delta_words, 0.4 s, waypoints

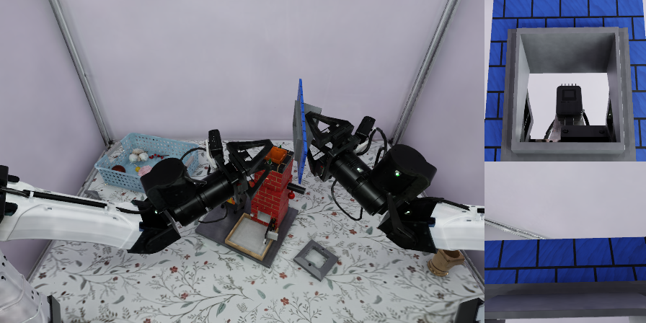R 134 319 477, -54 -25 80, 9 93 35, 80. L 41 346 422, 84 -24 49, -6 -93 -36, 90. Camera 678, 0 64 77, 100 1 0

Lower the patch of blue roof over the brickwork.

R right 3 down 3 near 10 tipaway 1 tipleft 1 close 10 L right 0 tipaway 1 open 1
